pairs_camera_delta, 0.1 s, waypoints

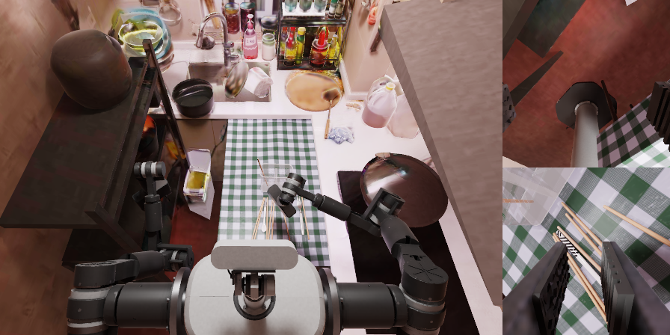R 123 159 1373, -2 17 99, 60 79 -13, 19. L -411 165 1351, 1 55 84, 76 -55 35, 80. Camera 1359, -1 -56 -83

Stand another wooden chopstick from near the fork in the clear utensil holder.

R: position x=+20 y=+72 z=+0 rotation rx=+9.5 ry=+0.7 rz=-26.2 grip=-1
